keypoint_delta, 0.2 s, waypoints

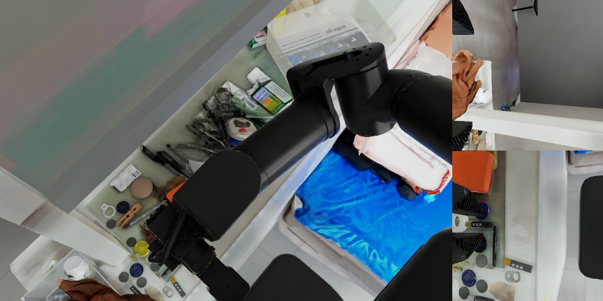R -100 740 126, -16 98 14, -66 0 -75, 22. L -197 601 -89, -65 25 72, 74 -1 67, 105. Camera 773, 0 91 40, 100 0 0

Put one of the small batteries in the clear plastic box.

R501513500498501497504501504
